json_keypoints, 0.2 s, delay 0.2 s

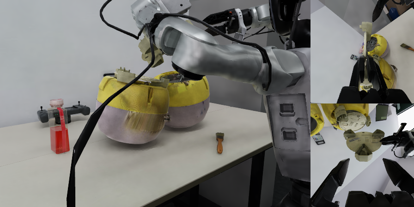R 276 14 377, 69 68 -22, -60 72 34, 77. L 304 153 361, 52 -83 -20, -61 -19 -76, 4. Camera -239 652 319, 74 -64 -21, -65 -76 0
{"right": {"points": [192.8, -67.7, 403.5, 305.5, -20.6, 360.5, 246.8, 49.6, 393.5]}, "left": {"points": [241.8, 253.0, 385.3, 296.3, 150.8, 351.7, 311.1, 155.5, 370.1]}}

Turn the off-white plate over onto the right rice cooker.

{"right": {"points": [194.3, -69.2, 405.4, 307.7, -22.8, 362.9, 248.9, 48.1, 396.9]}, "left": {"points": [240.9, 253.8, 386.6, 296.8, 151.8, 355.3, 309.0, 155.8, 370.6]}}
